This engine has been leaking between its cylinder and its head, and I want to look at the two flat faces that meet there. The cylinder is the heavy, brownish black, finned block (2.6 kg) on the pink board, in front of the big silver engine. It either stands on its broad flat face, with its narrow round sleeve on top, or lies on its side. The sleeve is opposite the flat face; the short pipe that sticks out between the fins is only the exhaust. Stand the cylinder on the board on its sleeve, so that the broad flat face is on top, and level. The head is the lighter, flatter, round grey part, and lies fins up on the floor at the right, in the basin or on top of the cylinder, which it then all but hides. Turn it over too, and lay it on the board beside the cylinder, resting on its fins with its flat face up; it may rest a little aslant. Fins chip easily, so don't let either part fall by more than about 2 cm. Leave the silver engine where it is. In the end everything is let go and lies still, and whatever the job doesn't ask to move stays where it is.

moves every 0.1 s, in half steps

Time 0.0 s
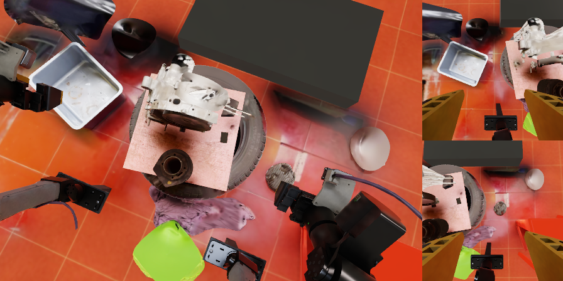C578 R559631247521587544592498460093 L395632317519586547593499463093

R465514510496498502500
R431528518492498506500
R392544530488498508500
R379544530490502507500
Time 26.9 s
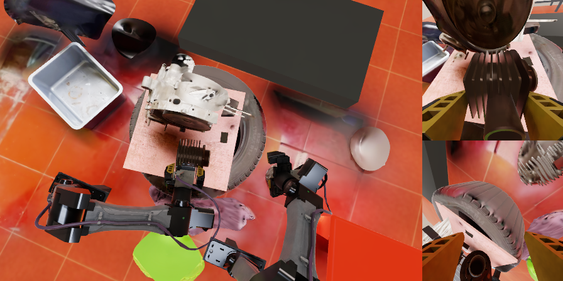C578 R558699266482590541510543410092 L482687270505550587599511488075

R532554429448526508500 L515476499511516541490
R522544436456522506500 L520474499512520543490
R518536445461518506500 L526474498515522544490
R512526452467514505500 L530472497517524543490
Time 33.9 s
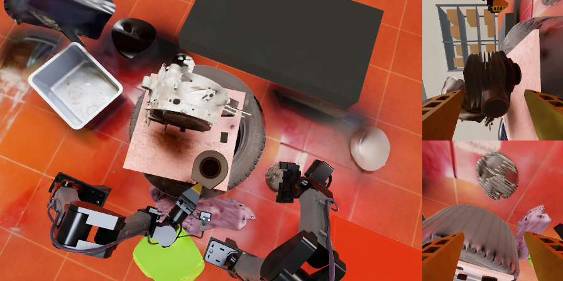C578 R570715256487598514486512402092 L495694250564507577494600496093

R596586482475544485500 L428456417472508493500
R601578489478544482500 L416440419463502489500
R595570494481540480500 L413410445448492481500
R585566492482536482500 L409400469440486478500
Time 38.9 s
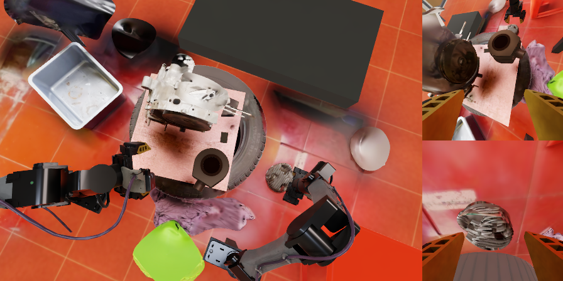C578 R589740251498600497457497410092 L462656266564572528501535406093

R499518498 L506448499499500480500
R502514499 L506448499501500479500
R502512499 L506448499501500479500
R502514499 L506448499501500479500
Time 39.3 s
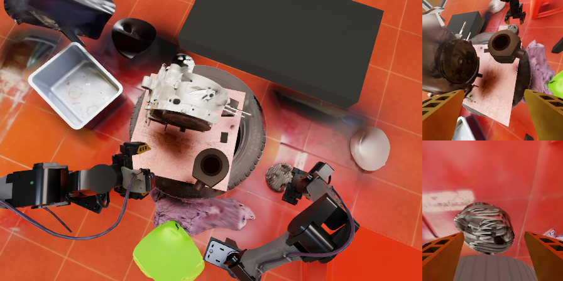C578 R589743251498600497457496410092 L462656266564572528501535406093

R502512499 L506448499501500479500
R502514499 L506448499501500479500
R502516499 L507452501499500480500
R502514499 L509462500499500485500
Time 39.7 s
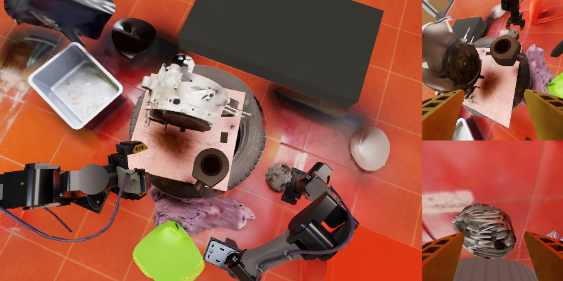C578 R589745251498600497457496410092 L461651266568568528503536407093

R502516499 L512478501499500489500
R502516499 L510488502499500494500
R502512499 L510490502
R502514499 L510490502
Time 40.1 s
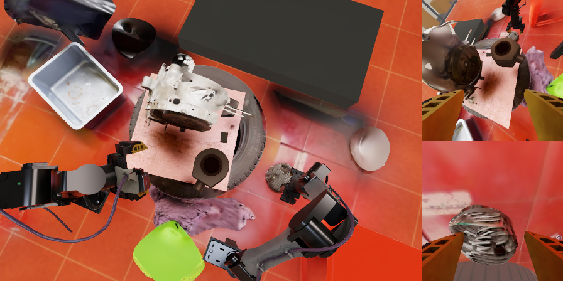C578 R589747251498600497457496410092 L462650265568567528503535407093

R502514499 L510490502
R502514499 L510490502
R502516499 L509490500
R503516501 L507494501
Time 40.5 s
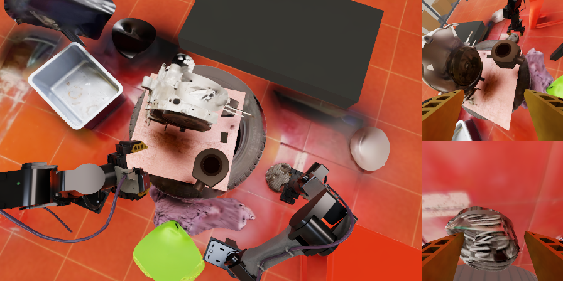C578 R589749251498600497457496410092 L462649266569566528504535406093

R503512501 L504496500
R502510499
R502512499
R499510498
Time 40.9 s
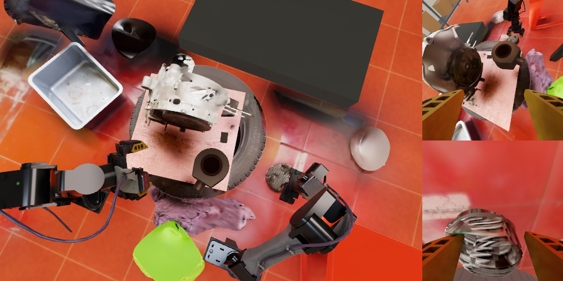C578 R589751251499600497457497410092 L462649266570566528504535406093

R499508498
R498504496
R498504496
R496504497501500502460
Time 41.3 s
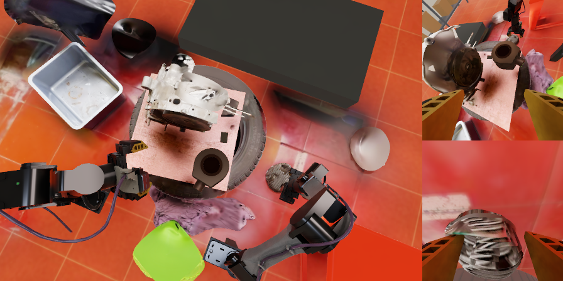C578 R589751251499600497457497410083 L463649266570566528504535406093

R498504496501500502460
R496504495499500503460
R496504497501500502460
R496504497501500502460
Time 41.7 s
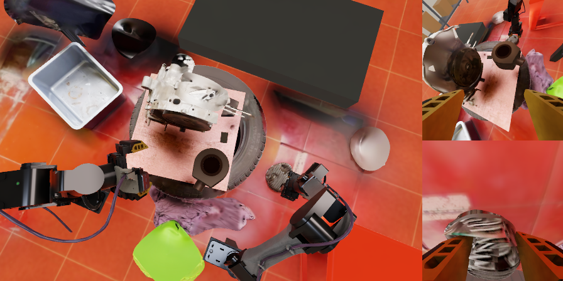C578 R590751251499600497457497410063 L463649266570565528504535406093

R496504497501500502460
R496504497
R496504497
R496504497
R496504497
R496504497
R496504497
R496504497
R496504497
R500474504503500501490
R503442510506498499490
R509402522512494497490
R514362533516490492490
R521322548524480486490
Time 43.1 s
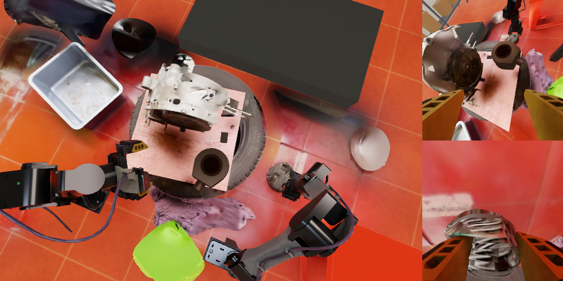C578 R590745252500600498458498409063 L463649266570566528504535406093

R524302559530470479490
R515300562535462476490
R497306557535456476490
R474312548534452479490
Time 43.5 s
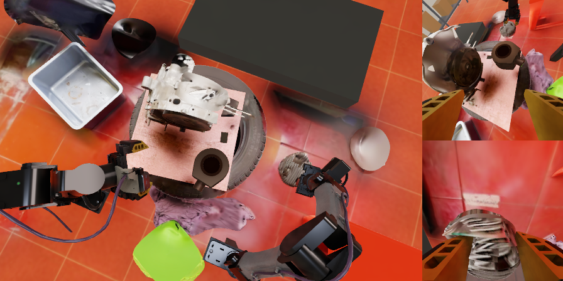C578 R597720258514598511470515406063 L463649266570566528504535406093

R459312549536448478490
R443310548540444478490
R437306549545442474490
R425304543547442473490
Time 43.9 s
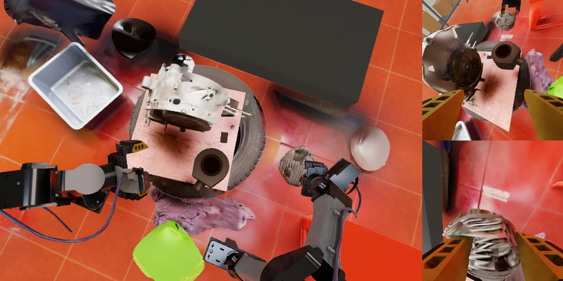C578 R592701260519595523490526404063 L463649266570566528504535406093

R417306540549442472490
R403314534551442473490
R392320530551442473490
R381328525552444475490
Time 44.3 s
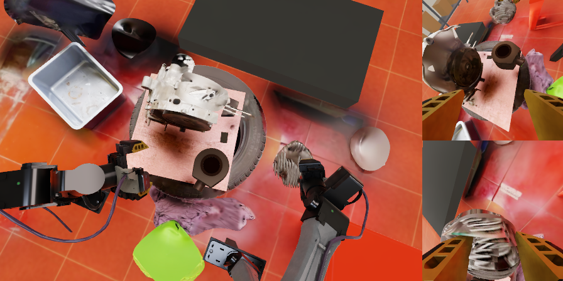C578 R579677261523587543517540410063 L463649266570566528504535406093

R373332522554444474490
R363340520557444475490 L513486509487500502473
R357346516558444474490 L526470521473500504473
R350354517559446476490 L534460528459500507486
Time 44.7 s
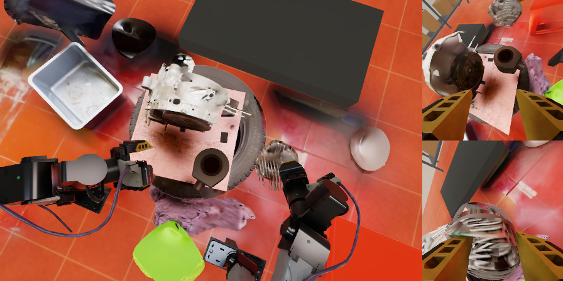C578 R561661260519577561540550423063 L467643270571565525507529405067

R348360516560448477490 L529466519448504512500
R344368518563450478490 L521480506437508517500
R346374517565454482490 L515490495430510521500
R355384517564464485490 L507498488428510522500
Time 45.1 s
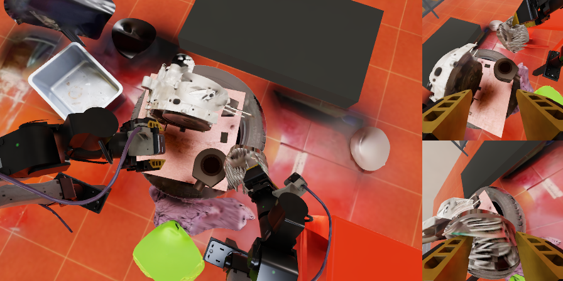C578 R535653259506568573562555444063 L476634278571569509508505400067

R369386524565472488490 L501502479426510522500
R392388530565482493490 L495506476430508521500
R412386534566488499490 L494506474433508522500
R435384536566496503490 L490510471441508520500
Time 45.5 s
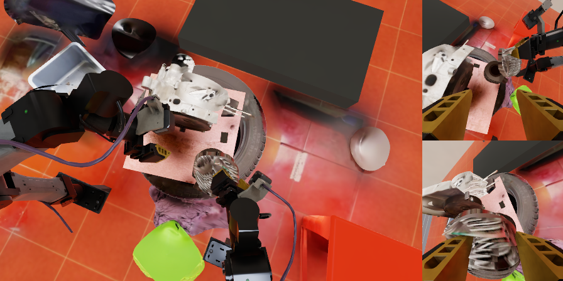C578 R517654258497565576574553458063 L479631280569571491507480402067

R447382537565500506490 L492512470444506518500
R458382536563500510490 L491520469455506517500
R464384535562500512490 L495522467463506516500
R476384534559502516490 L496528469471504514500
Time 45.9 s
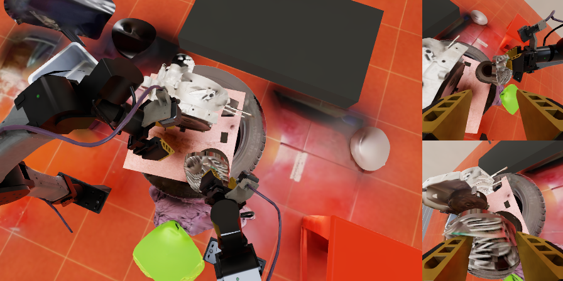C578 R510655259497561579578551464063 L482630280567570477507463407067

R484386532555502518490 L495530471478504513500
R488384530553502518490 L494528474481504511500
R485384529553502518490 L495532476484504512500
R485384529553502518490 L494532478486504511500
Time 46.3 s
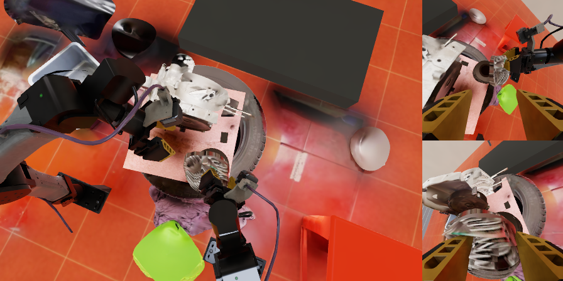C578 R510655259498560580578551464063 L482631279567569475507460409067

R485384529552500519490 L495532480486504513500
R485386528552500519490 L495532480488504512500
R485386528552500519490 L495532480488506512500
R485386528552500519490 L492530479488506512500
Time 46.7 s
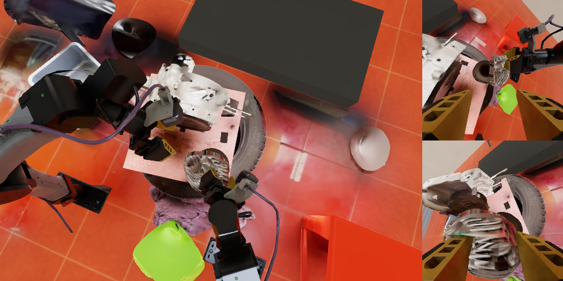C578 R510655259498560580578551463063 L483631279567570475508459409067

R485386528552500519490 L492530479488506512500
R485386528552500519490 L492528479489506510500
R485388528551500518490 L492528479489506510500
R486398527547498515490 L492528479489506510500
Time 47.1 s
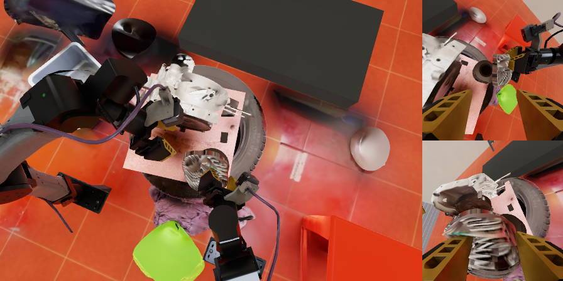C578 R510650259496554584576556467063 L483631279567570474508459409067

R489414528539500512490 L492528479489506510500
R491428527532500511490 L492528479489506510500
R493434526529500510490 L492528479489506510500
R491434527529500510490 L493524481491504509500
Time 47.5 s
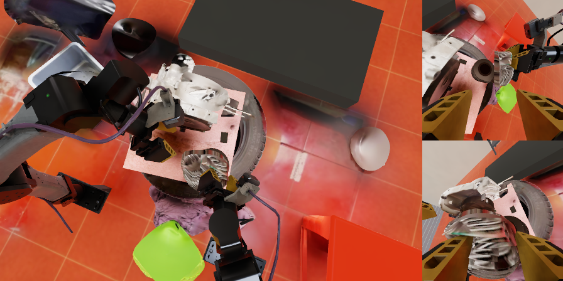C578 R509649260496552585576557468063 L483633278566570472508457410067

R491434527531500509490 L493516486493504508500
R491434527531500509490 L493510490495502507500
R491434527531500509490 L493508495496500506500
R491434527529498510490 L493508495496500506500
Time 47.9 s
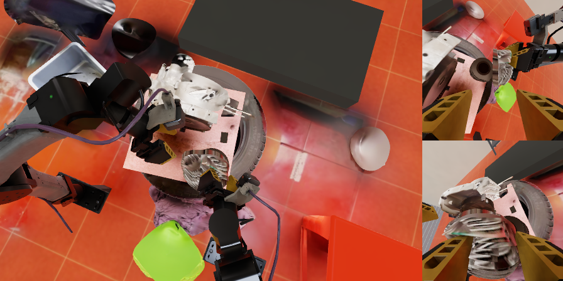C578 R509649260496552585576557468063 L483634277565570471508456411067

R491434527529498510490 L493508495496500506500
R490436525529498508490 L493508495496500506500
R492438524529498508490 L493508495496500506500
R492438524529498508490 L493508495496500506500
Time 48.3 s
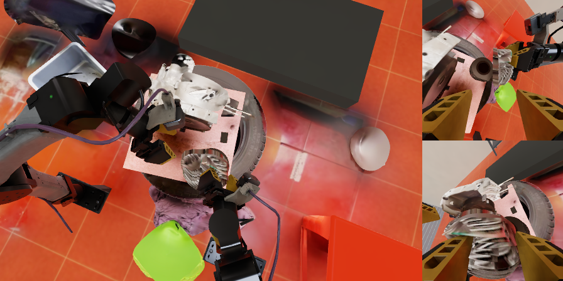C578 R509648260496551586575558469063 L482634277565570471508456411067

R492440524529498508490 L496506495
R491440522527498509490 L496504497
R491440522527498509490
R491442522526498507490
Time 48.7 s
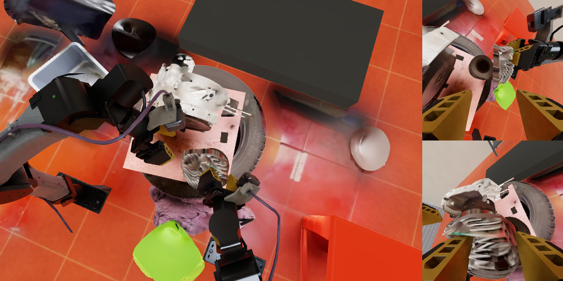C578 R509648260496551586575558469063 L482635276563572469509454411067

R491442522526498507490
R493442521526498507490
R493442521526498507490 L508498494502500499500
R491442522526498507490 L515500490504502500500
R491442522526498507490 L523504484
R493442521526498507490 L530508488507500501500
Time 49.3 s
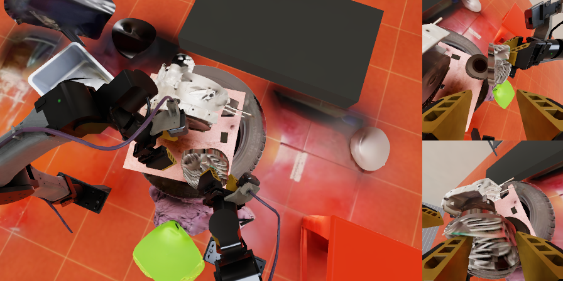C578 R509648260496551586575558469063 L483636273561572467507453412067

R493442521526498507490 L530510494509496500500
R491442522526498507490 L532512502513494498500
R491442522526498507490 L533512508512494497500
R493442521526498507490 L534518510511494495500
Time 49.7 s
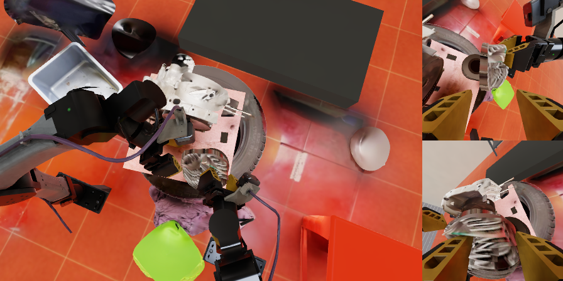C578 R509648260496551586575558469063 L486638269560573467507454411067

R491442522526498507490 L535526512509494496500
R491442522526498507490 L533532513510494497500
R493442521526498507490 L532528511510494497500
R493442521526498507490 L530526512509494496500
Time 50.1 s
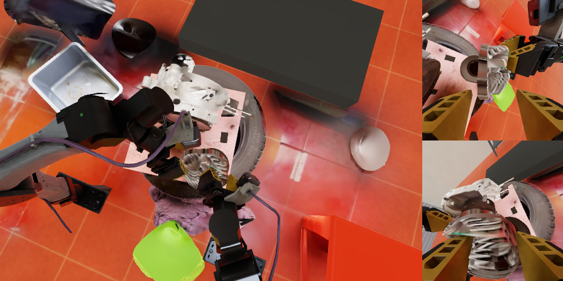C578 R509648260496551586575558469063 L489641268560573467507454411067

R491442522526498507490 L525520515509494496500
R491442522526498507490 L520514517509494496500
R493442521526498507490 L516506519509494496460
R493442521526498507490 L513506518509496496460
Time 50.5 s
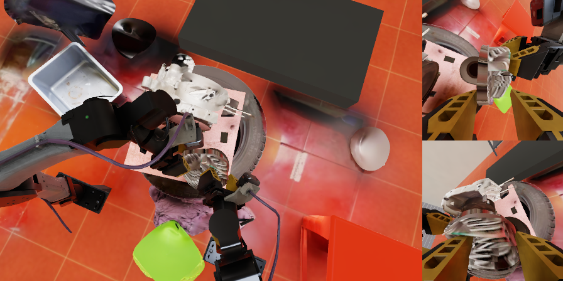C578 R509648260496551586575558469063 L490643269560573469508455411038

R491442522526498507490 L511508517508496498460
R492444524526498507490 L512504505505500496472
R492444524526500507490 L513500498502502495483
R492446524526500507490 L514500497502502495484
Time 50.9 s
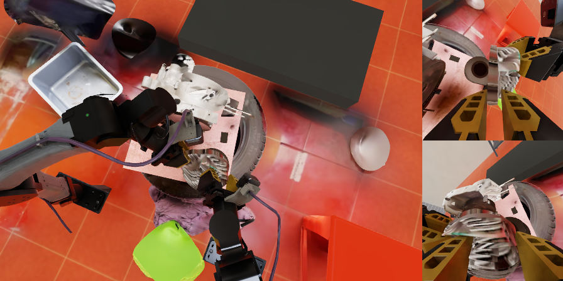C578 R509648260496550586575559470063 L490643271560575471510457410018

R492446524526500507490 L514500497502502495484
R492444524526500507490 L514500497502502495490
R492444524526500507490 L513500498502502495490
R492446524526500507490 L513500496502502495490
R492444524526500507490 L514500497502502495490
R492446524526500507490 L513500498502502495490
R492446524524500508490 L513500498502502495490
R492446524526500507490 L514500497502502495490
R492446524526500507490 L513500496502502495490
R492446524526500507490 L514500497504502494526
R492446524526500507490 L514500497504502494526
R492446524524500508490 L513500498504502494521
R494448523524500508490 L512500503502500495500
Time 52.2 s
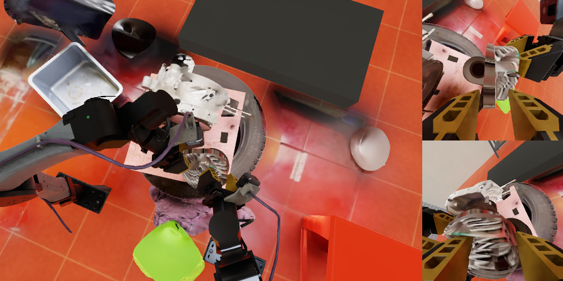C578 R509646260496548587575560471063 L491643269560575470509457410042

R494454521521500507490 L510500506502500495500
R495458518519498506490 L510500506502500495500
R495460518518500505490 L512504505501500493500
R494460516518498505490 L511510504499500494500
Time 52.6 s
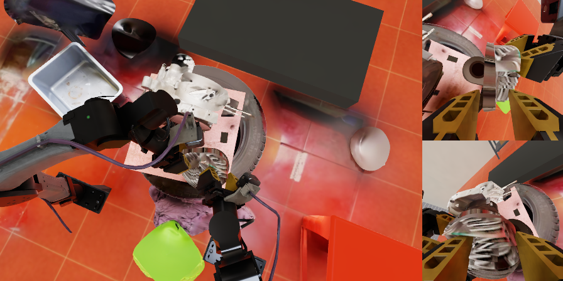C578 R509646261495547588575560472063 L491644269560574470509456410042

R494460516518498505490 L509514505496498493500
R494460516518498505490 L509512505496498493500
R494460516518500505490 L509506505497498490500
R494460516518498505490 L509498505498498487500
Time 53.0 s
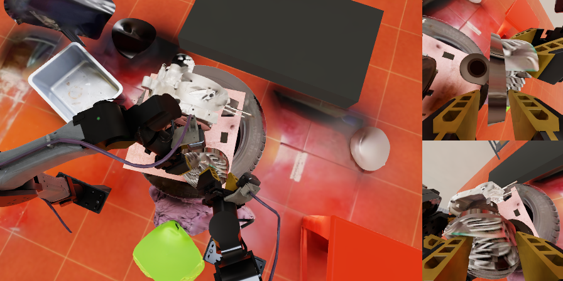C578 R509646261495547588575560472063 L491648268558575467510454412042

R496462515516500506490 L507492505500500487500
R496466515515500504490 L507482505502500486500
R495466513513500505490 L504478505505500487500
R495466513513500505490 L504478507505498487500
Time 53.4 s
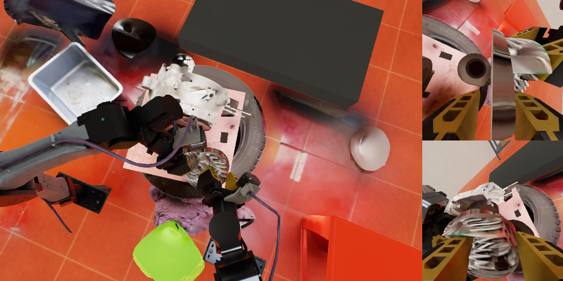C578 R509645261495546589574561472063 L492650268558573466509452413042

R495466513513500505490 L501478506505498488500
R495466513513500505490 L501478506505498488500
R495466513513500505490 L501476506504498489500
R497468512513500505490 L499476507504498489500
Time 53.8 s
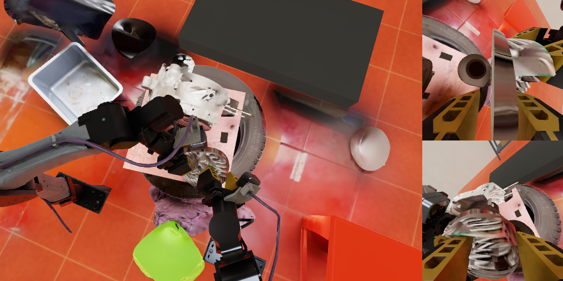C578 R509645261495546589574561473063 L492650268559573466509452413042

R497468512513500505490 L498478505504498489500
R498470510513500505490 L498478505504498489500
R498470510513500505490 L498478505505498491500
R498472510511500504490 L498478505505500491500
R498472510511500504490 L498478505505500491500
R498470510512500505490 L498478505504498489500
R498470510512500505490 L498478505505498491500
R498470510511500504490 L498478505505498491500
R498470510512500505490 L498478505504500489500
R498472510511500504490 L496478506504498489500
R497470508512500505490 L497478504505498491500
R497470508512500505490 L497478504505498491500
R497470508512500505490 L498478505505500491500
R498470510511500504490 L496478506505498491500
R498470510512500505490 L496478506505498491500
R497472508511500504490 L498478505505498491500
R497472508511500504490 L496478506505498491500
R499472507511500504490 L496478506505498491500
R499472507511500504490 L496478506505498491500
R497472508511500504490 L496472506507500492500
R497472508511500504490 L497466508510500493500
R499472507511500504490 L496458511513500494500
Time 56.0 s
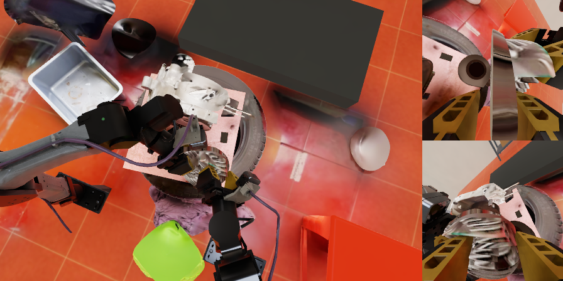C578 R508644262495544589574562474063 L492649268560573466509452413042

R499472507511500504490 L495452513517498494500
R500480504508498503490 L496456515519498498500
R501488502 L494466519521498501500
R499492498 L494472519521500503500
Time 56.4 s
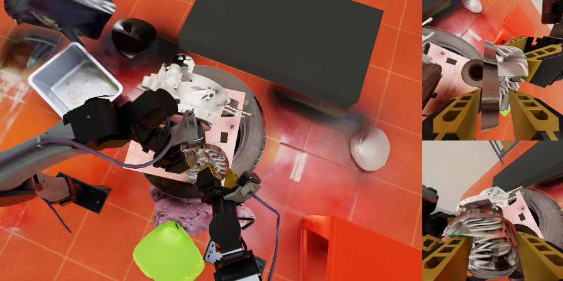C578 R508642263494541591573564476063 L492641269562572470509456411042

R498494496 L495484518521500506500
R498496496 L498500514515500508500
R498496496 L499512512512500507500
R498496496 L499514512510500506500
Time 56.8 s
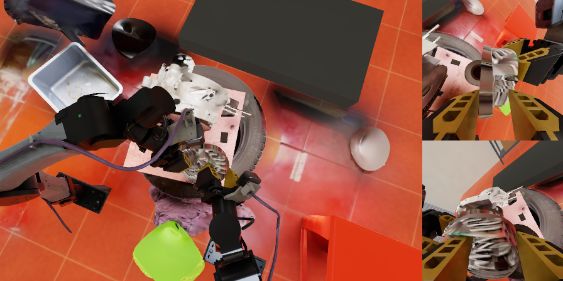C578 R508642263494540591573564476063 L492638270562574473509459409042

R498496496 L499512512509500505500
R498496496 L501512511509500505500
R498496496 L501510511511500504500
R501496497 L503510512510500502500
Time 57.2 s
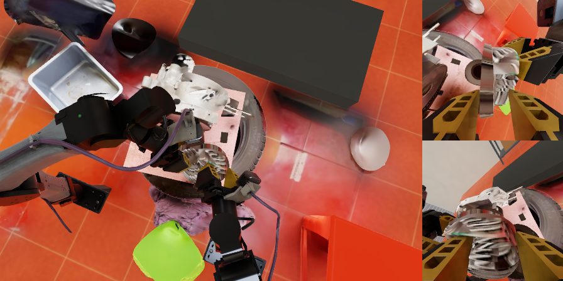C578 R508642263494540591573564476063 L491639270561574473509459409042

R499496498 L503510510510502502500
R499496498 L503510510508502503500
R501496497 L503508510508502503500
R501496497 L503508510508500503500
R501496497 L503508512510500502500
R501496497 L503506512510500502500
R501496497 L503508512510500502500
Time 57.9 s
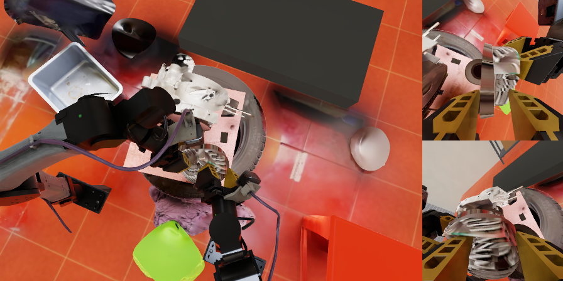C578 R508642263494540591573564476063 L491639270561575473510459409042

R501496497 L505508511510500502500
R501496497 L505506511510500502500
R501496497 L505506511509500500500
R501496497 L503506512509500500500
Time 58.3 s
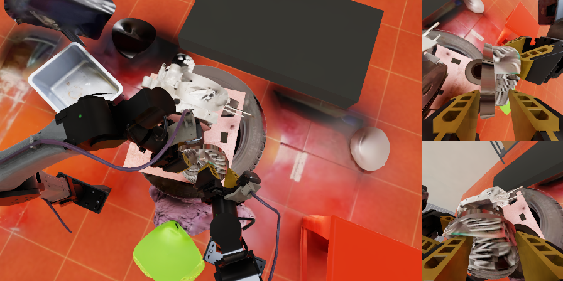C578 R508642263494540591573564477063 L491639270561575473510459409042

L503506512509500500500
L503506512509500500500
L503506512509500500500
R499504498 L503506512509500500500
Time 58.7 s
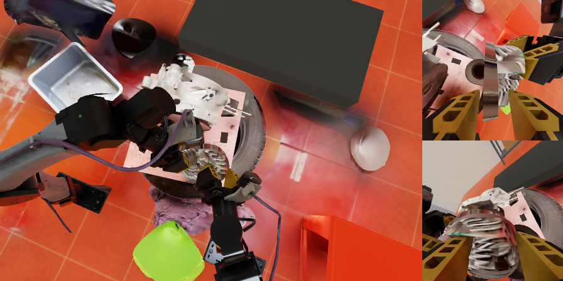C578 R508640263493539592573564478063 L491639270561575474510460409042

R499506498 L505506511507500501500
R500506500 L504506507505502502500
R500506500 L505504506
R500506500 L504502505503500501460
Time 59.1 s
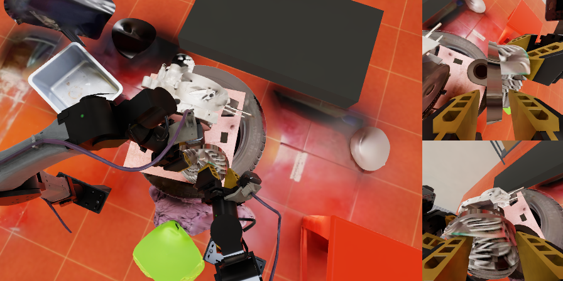C578 R508640263493539592573564478063 L491640270560575474509461408031

R500506500 L504500503502500499460
R499506498 L501498506504498500480
R499506498 L500500509504498500480
R500504500 L500500509504498500480
R499504498 L500500509
R499504498 L500500509
R499504498 L500500509
R499506498 L500500509
R499506498 L499500507
R500504500 L501498506
R500504500 L501498506
R499504498 L499498507
R500504500 L499500507
R499506498 L501498506
R499504498 L501498506
R500504500 L501498506
R500504500 L499500507
R499504498 L499498507
R499504498 L501500506
R499504498 L501498506
R500506500 L501498506
R500504500 L499498507
R500504500 L499498507
R500504500 L499500507
R499504498 L501498506
R500504500 L501500506
R500504500 L501500506
R500504500 L499498507
R499504498 L501498506
R506524495489504496530 L505486502502500495490
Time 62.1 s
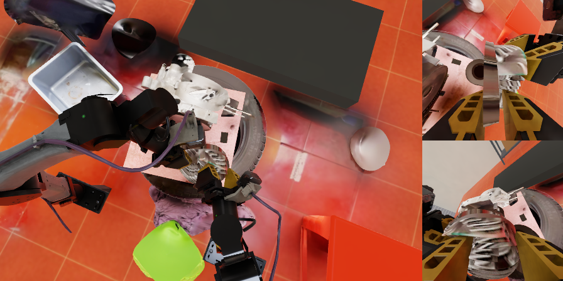C578 R508640263494539592573564477063 L492640270560575473508461408021

R513544494483506493530 L509472496501502488490
R514564487474506488526 L513458496500504482490
R516600483463506484500 L520438481496510473490
R518614464455506482500 L523430480496510469490
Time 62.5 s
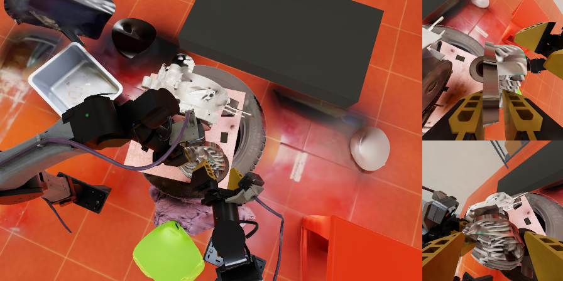C578 R508635263493534594572567481092 L490643272557579477512464408021

R518608447455504482500 L524426481497510466490
R523594429455504482500 L524426481497510466490
R525578419455504480500 L524428481497510466490
R531562427448502481500 L507430483511512468490
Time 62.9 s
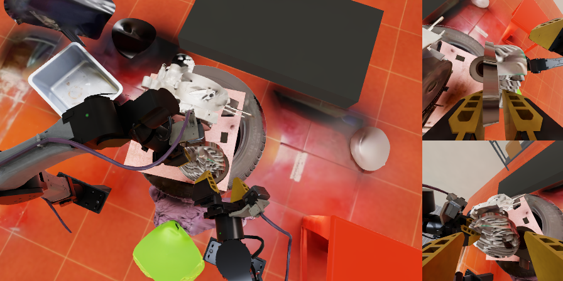C578 R510628255493531595572568483092 L490643272557579477512464408021

R536558438442502482500 L491432486523512469490
R549568454432496484500 L470436488539512470490
R554588469424488486500 L455426491552510466490
R550624475417480489500 L448414494562512459490
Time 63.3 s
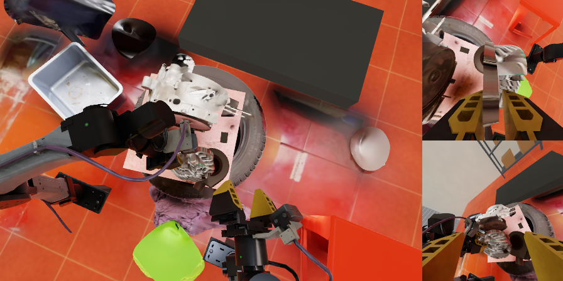C578 R522614251501533595572566477092 L482650271550586486510478403021

R533646473415468499500 L451410499569512455490
R514652460421464507500 L459422507571510454490
R501636451431464514500 L466436512573508458490
R483618451442466517500 L473450518574504460490
